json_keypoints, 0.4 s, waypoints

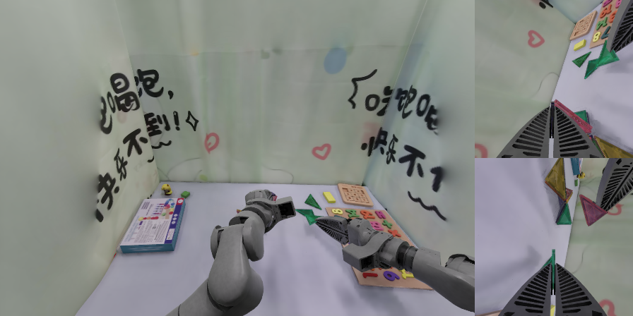R 348 -260 61, 80 44 -41, 34 22 91, 4. L 392 -84 137, 85 -31 -42, -51 -28 -81, 4. Base. Camera -120 24 584, 87 0 -50, 0 -100 0
{"right": {"points": [252.0, -313.3, 110.1, 343.8, -262.7, 50.5, 352.0, -257.4, 72.3]}, "left": {"points": [290.0, -46.4, 187.8, 386.0, -87.4, 127.6, 398.0, -80.7, 146.8]}, "base": [0.0, 0.0, 0.000]}

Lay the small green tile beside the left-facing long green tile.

{"right": {"points": [247.4, -319.0, 94.2, 340.2, -268.3, 36.6, 347.2, -264.3, 54.9]}, "left": {"points": [297.0, -46.6, 192.9, 391.9, -89.6, 132.5, 402.8, -82.1, 147.6]}, "base": [-0.1, 0.0, 0.000]}
